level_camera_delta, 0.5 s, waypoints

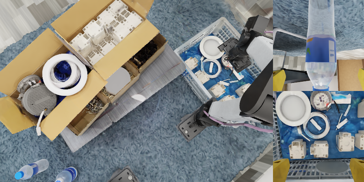R 406 718 280, 24 96 17, 55 1 -83, 79. L -499 817 -269, 8 65 76, -100 3 8, 94. Camera 996, 0 98 18, 100 0 0

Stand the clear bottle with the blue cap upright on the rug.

R500500500500500500501 L498495495497502502501
